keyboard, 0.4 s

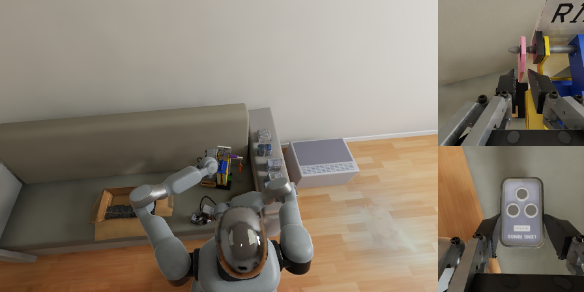R -167 1472 423, -51 85 14, 26 0 96, 51. L -59 1246 737, 9 78 62, 99 0 -14, 19. Camera 1534, -2 83 56, 100 3 0

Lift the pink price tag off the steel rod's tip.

R> a1 f10 x41 L> a1 x19
